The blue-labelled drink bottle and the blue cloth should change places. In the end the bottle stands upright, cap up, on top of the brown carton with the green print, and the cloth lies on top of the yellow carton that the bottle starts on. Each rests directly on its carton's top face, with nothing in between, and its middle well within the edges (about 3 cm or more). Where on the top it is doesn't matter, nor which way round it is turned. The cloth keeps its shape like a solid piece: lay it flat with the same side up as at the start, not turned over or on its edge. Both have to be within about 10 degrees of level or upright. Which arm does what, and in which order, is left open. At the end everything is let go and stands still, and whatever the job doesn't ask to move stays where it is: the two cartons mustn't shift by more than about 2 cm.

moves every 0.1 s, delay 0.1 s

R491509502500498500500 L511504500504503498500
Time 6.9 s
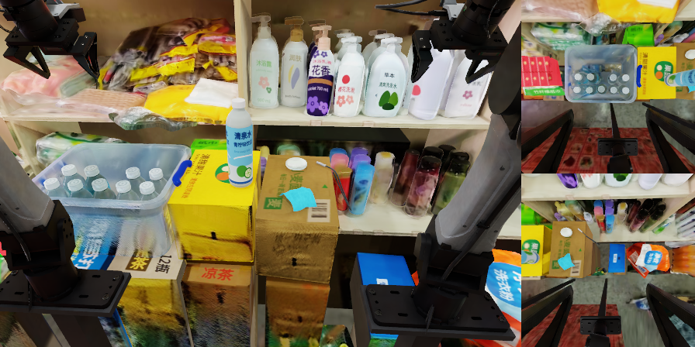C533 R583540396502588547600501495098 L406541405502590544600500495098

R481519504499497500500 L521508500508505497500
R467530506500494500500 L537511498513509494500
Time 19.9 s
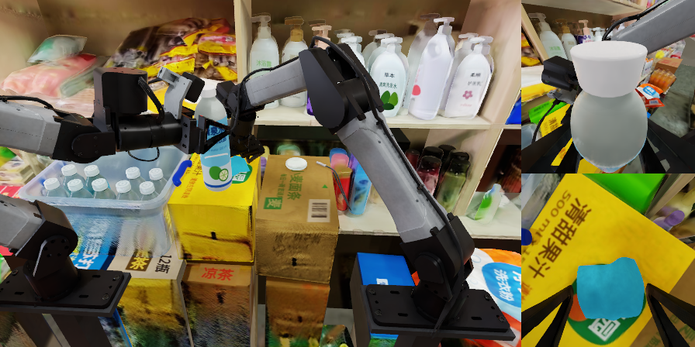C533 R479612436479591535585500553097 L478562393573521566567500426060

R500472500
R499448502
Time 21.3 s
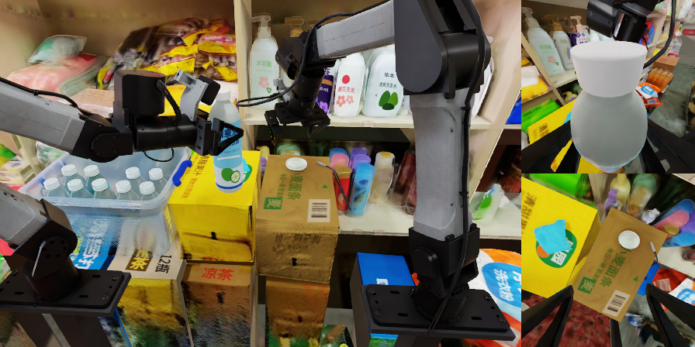C533 R524585425489593535594499533097 L490565397575522562564500423060

R567480488505509503500 L563493531501503498490
R567482486504509502500 L562503530501502498490
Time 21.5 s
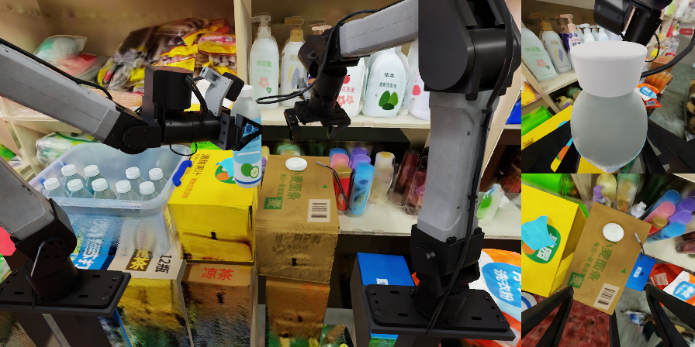C533 R536584423491593536596499527097 L500564402577522561562500422060

R566483486504508502500 L562512528501503498490
R565484486504508502500 L550532524
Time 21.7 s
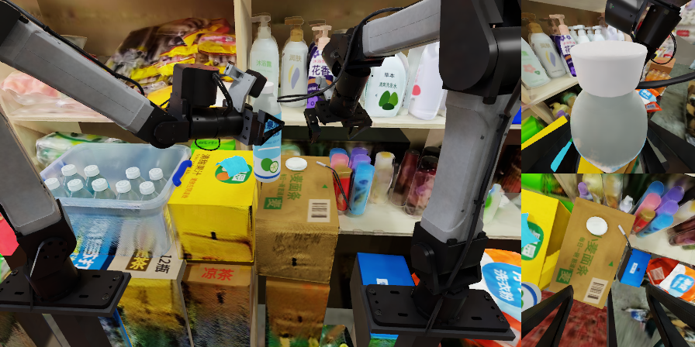C533 R545584422492593536597499522097 L508565406578521559561500420060

R564485485504507501500 L540546520499502500490
R551486488504505501500 L523551512
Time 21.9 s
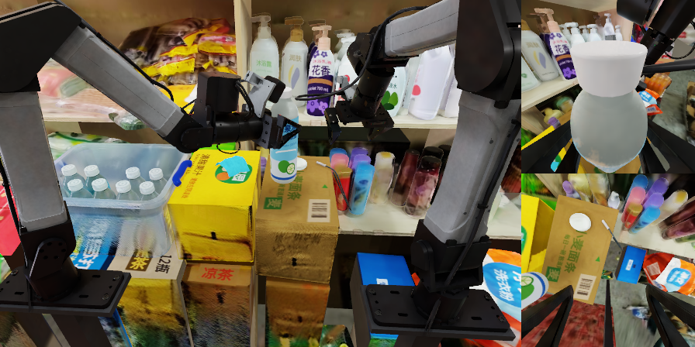C533 R559583419495593537599500515097 L518572410579519558559500420060

R539487489504503501500 L512549507
R521488492504501501500 L506533503
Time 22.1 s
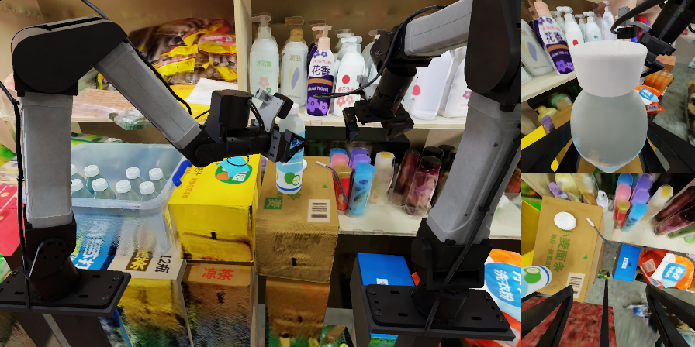C533 R566582418496592538599499512097 L521581412579521558559500419060

R509489494503500501500 L502524501
R502488497503499501500 L500517500
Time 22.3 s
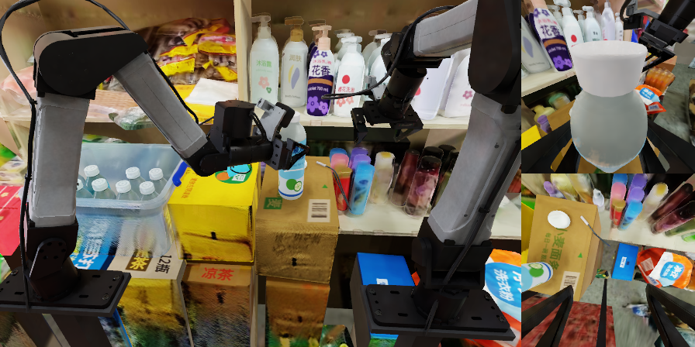C533 R568582417496592538599499512097 L521583412579520558559500419060

R502488497503500501500 L499513499
R503488497503500501500 L499512499
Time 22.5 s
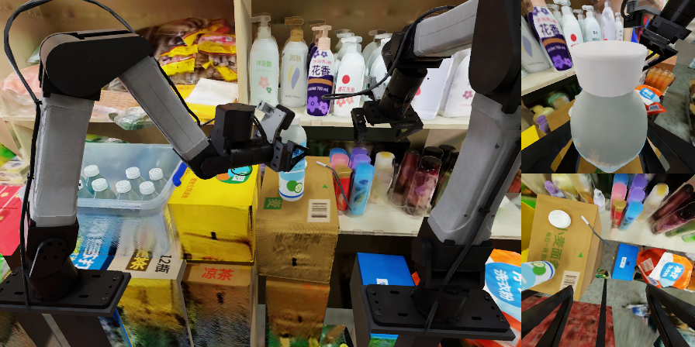C533 R568582417496592538599499513098 L521584412579519558559500419060

R503488498503501501500 L499512499
R503490498503501501500 L499512499
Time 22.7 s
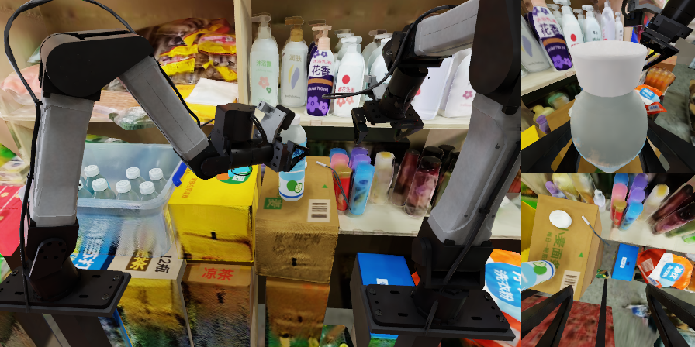C533 R568581417495592539599500513098 L521584412579519558559500419060

R502493499 L499512499
R501497499 L498511499
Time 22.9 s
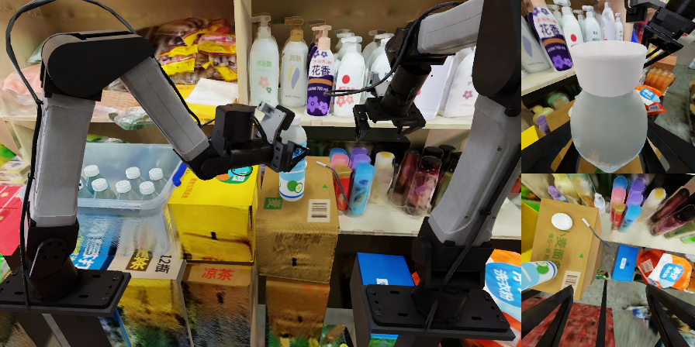C533 R569579417495591541599500512098 L521585412579519558559500419060

L498508499
L498504499
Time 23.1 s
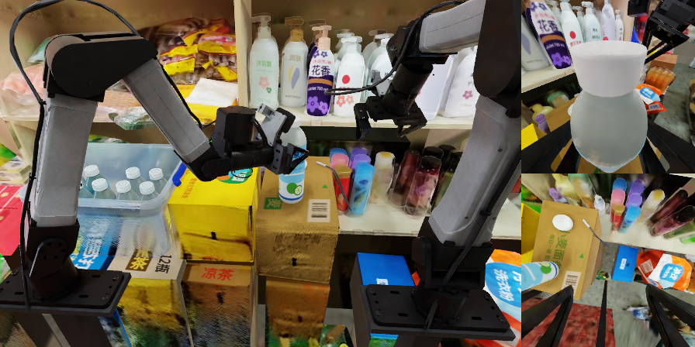C533 R569579417495591541599500512098 L521586412579520558559500419060

L498504499
L499503499
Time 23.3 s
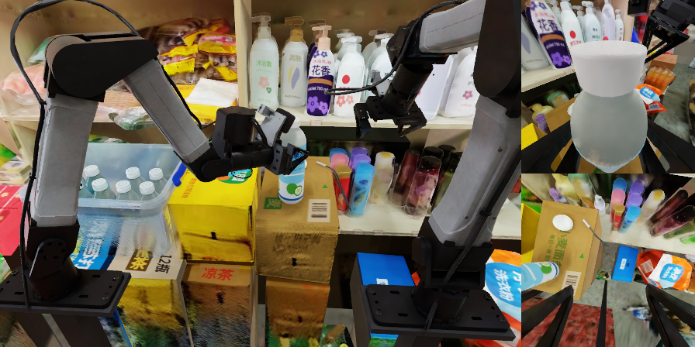C533 R569579417495591541599500512098 L521586412579520558559500419060

L499502499
hold
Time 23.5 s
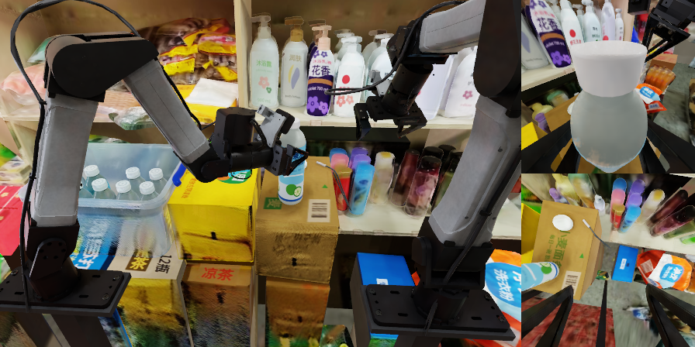C533 R569579417495591541599500512098 L521586412579520558559500420060

hold
L500501500500500500538
L500501500500500500538
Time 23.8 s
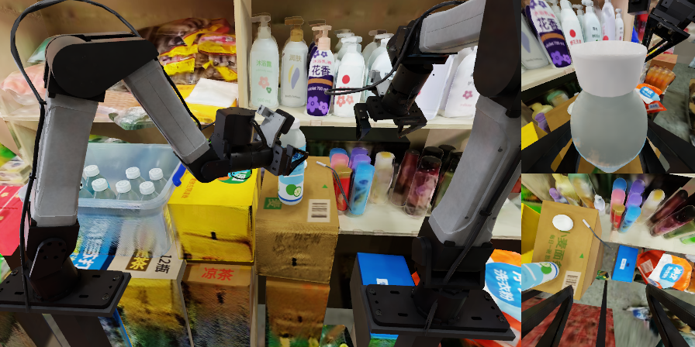C533 R569579417495591541599500512098 L521585412579519558559500420069

L500504499499500501529
L499509499498500503500
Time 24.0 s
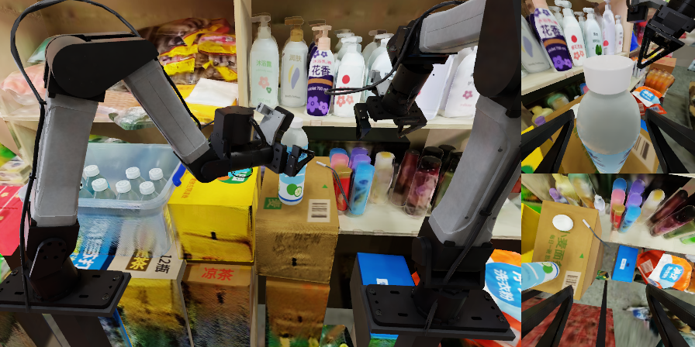C533 R569579417495591541599500512098 L521584412579517558559500420097

L499508499498500503500
L499506499
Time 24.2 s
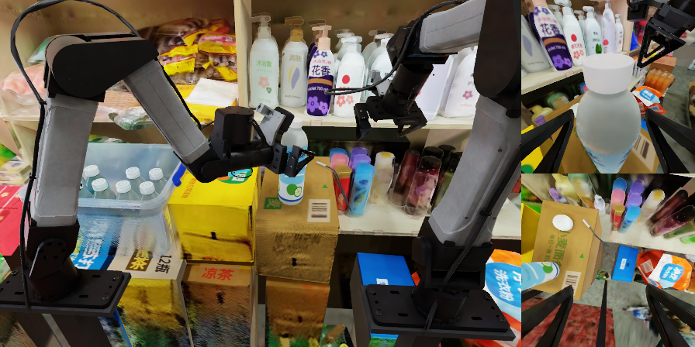C533 R569579416495591541599500512098 L521585412579519558559500420097

L500504499
L492498494
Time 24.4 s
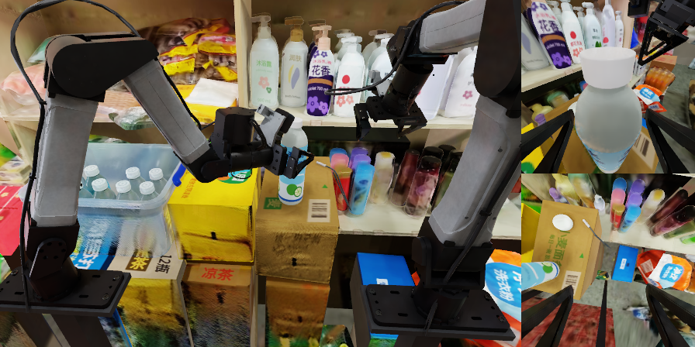C533 R569579416495591541599500512098 L521586412579520558559500420097

L484493488
L471482479
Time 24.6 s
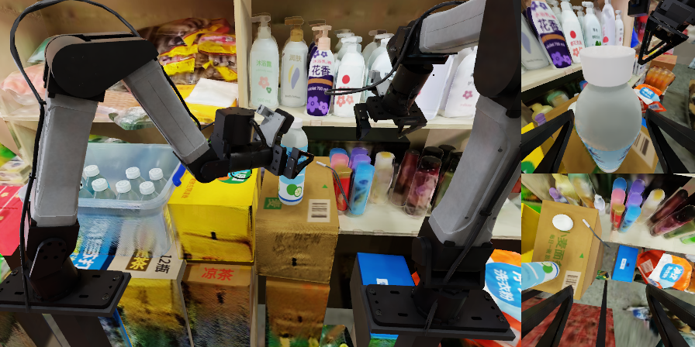C533 R569579416495591541599500512098 L519586411579521558559500420097

L465470474
L465458475
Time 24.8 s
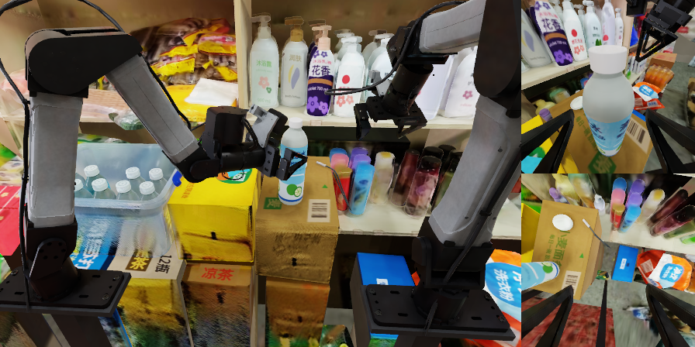C533 R569579416495591541599500512098 L514582407579522558559500419097

L467454477
L472452481
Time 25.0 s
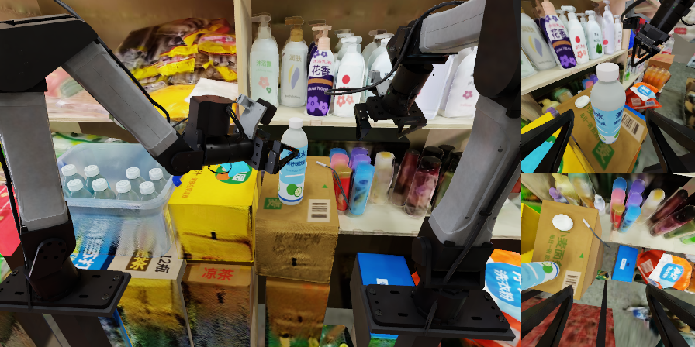C533 R569579416495591541599500512098 L510576403579522558559500419097

L476452483
L483462488
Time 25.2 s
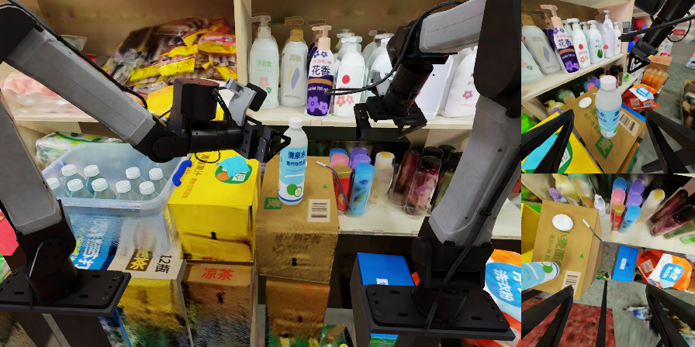C533 R569579416495591541599500512098 L504566399579522558559500419097

L488469492
L495481497
